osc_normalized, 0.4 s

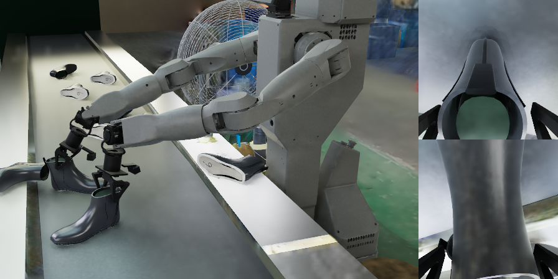R 910 -216 109, 50 -11 -86, 39 92 11, 88. L 781 135 115, 20 9 -98, -37 93 1, 88. Camera 961 1642 854, -32 -88 -34, -94 34 0

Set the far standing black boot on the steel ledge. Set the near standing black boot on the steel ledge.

[0.004, 0.023, -0.015, -0.002, -0.011, 0.005, -0.76, 0.002, -0.001, -0.014, 0.010, -0.004, 0.000, -0.76]
